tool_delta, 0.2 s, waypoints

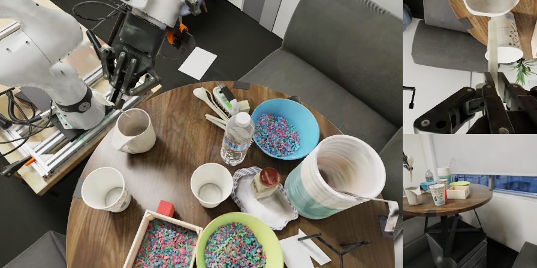R -162 432 289, -44 66 -61, 84 6 -55, 12. Camera 651, 1 89 45, 100 -1 0

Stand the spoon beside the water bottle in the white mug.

R506495501498496508488
